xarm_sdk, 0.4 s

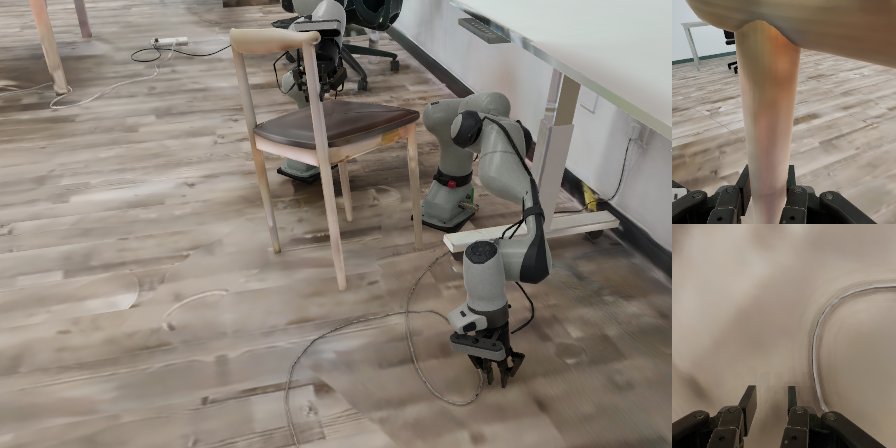R -681 -739 38, -2 -26 -97, -3 97 -25, 29. L -619 -171 600, -84 -42 -33, -42 90 -9, 31. Camera -1655 -947 1107, 68 47 -56, 57 -82 0
right.set_servo_cartesian([-680.6, -738.5, 37.6, -165.3, -1.7, -178.8])
right.set_gripper_position(285)
left.set_servo_cartesian([-619.4, -170.7, 600.5, -165.6, -70.0, -168.5])
left.set_gripper_position(296)

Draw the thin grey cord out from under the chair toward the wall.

right.set_servo_cartesian([-690.4, -708.3, 38.1, -179.0, -5.0, -168.6])
right.set_gripper_position(359)
left.set_servo_cartesian([-619.6, -170.7, 600.4, -165.5, -70.0, -168.6])
left.set_gripper_position(2)
